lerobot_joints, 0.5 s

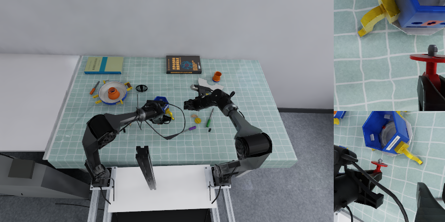R joints 11 84 -58 37 49 -14, 309 -134 185, 28 52 -81, 19 -86 -48, 21. L joints -54 107 -73 16 50 -56, 283 21 78, 26 -3 -96, -10 -100 1, 10. Camera -194 -8 968, 52 -2 -85, -1 -100 2
{"right_j1.pos": 10.6, "right_j2.pos": 84.1, "right_j3.pos": -57.8, "right_j4.pos": 37.5, "right_j5.pos": 49.4, "right_j6.pos": -14.4, "right_grip.pos": 21, "left_j1.pos": -53.6, "left_j2.pos": 106.7, "left_j3.pos": -73.2, "left_j4.pos": 16.0, "left_j5.pos": 49.9, "left_j6.pos": -55.6, "left_grip.pos": 10}

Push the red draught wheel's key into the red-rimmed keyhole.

{"right_j1.pos": 12.2, "right_j2.pos": 85.9, "right_j3.pos": -58.9, "right_j4.pos": 40.0, "right_j5.pos": 49.2, "right_j6.pos": -15.5, "right_grip.pos": 21, "left_j1.pos": -52.2, "left_j2.pos": 108.6, "left_j3.pos": -75.4, "left_j4.pos": 15.8, "left_j5.pos": 50.2, "left_j6.pos": -53.9, "left_grip.pos": 0}
